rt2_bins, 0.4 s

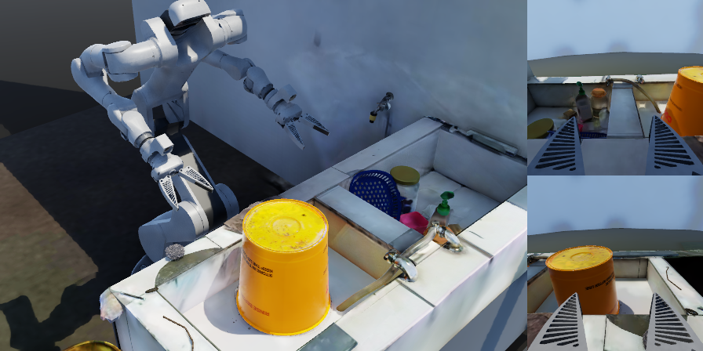R 340 -250 166, 93 3 -38, 2 -100 -2, 119. L 340 277 165, 92 3 -38, 3 -100 -2, 119. Camera 1535 -1038 1218, -61 55 -56, 67 74 0

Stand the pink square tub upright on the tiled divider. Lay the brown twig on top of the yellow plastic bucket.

0 157 104 120 133 150 123 13 159 155 110 133 155 132 21
